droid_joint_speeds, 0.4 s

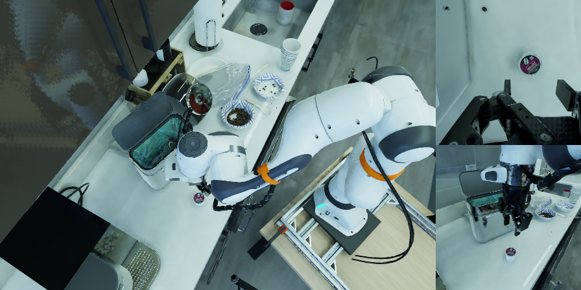R joints 25 1 27 -126 -5 130 -45, 342 423 165, 6 1 -100, -99 -15 -6, 61. Camera 49 576 1105, 35 -30 -89, -65 -76 0

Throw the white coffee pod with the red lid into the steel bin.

[0.01, 0.14, -0.01, -0.02, -0.04, 0.09, 0.03, 0.20]
